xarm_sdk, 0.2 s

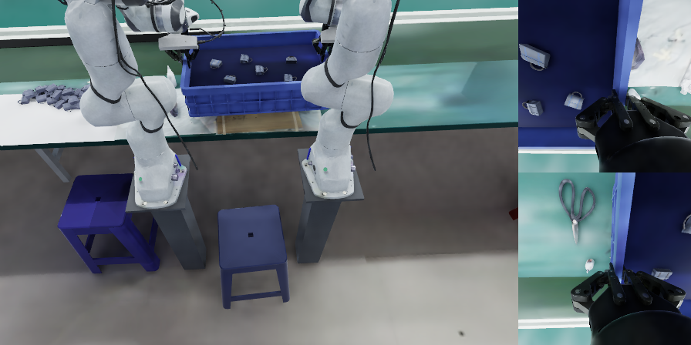R 433 -353 156, 10 1 -99, 0 100 1, 18. L 426 217 159, 9 0 -100, -2 100 -1, 18. Camera -710 -24 934, 59 -2 -80, -6 -100 -1
right.set_servo_cartesian([433.1, -352.8, 156.2, 179.4, 5.9, -180.0])
right.set_gripper_position(175)
left.set_servo_cartesian([426.0, 217.1, 158.8, -179.6, 5.3, -178.9])
left.set_gripper_position(176)

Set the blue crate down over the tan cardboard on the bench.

right.set_servo_cartesian([388.9, -347.5, 171.1, 180.1, 9.7, -179.9])
right.set_gripper_position(0)
left.set_servo_cartesian([386.7, 220.8, 170.5, -179.7, 8.1, -179.9])
left.set_gripper_position(1)
